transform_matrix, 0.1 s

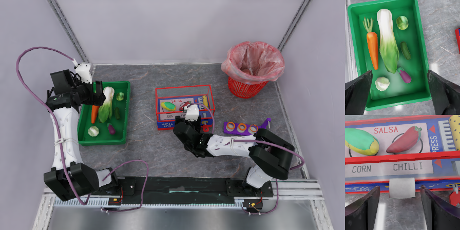R 281 -26 111, 93 8 -36, 6 -100 -7, 60. L 327 365 258, 76 -9 -64, -13 -99 -1, 81. Camera -159 7 949, 49 3 -87, 1 -100 -3
right matrix: 0.359 0.061 0.931 0.281 -0.041 -0.996 0.081 -0.026 0.932 -0.067 -0.355 0.111; gripper: 0.060
left matrix: 0.636 -0.126 0.761 0.327 -0.087 -0.992 -0.091 0.365 0.766 -0.009 -0.642 0.258; gripper: 0.081

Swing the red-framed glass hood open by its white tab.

right matrix: 0.376 0.069 0.924 0.281 0.019 -0.998 0.066 -0.028 0.926 -0.007 -0.376 0.101
left matrix: 0.636 -0.126 0.761 0.327 -0.087 -0.992 -0.092 0.365 0.767 -0.008 -0.642 0.258
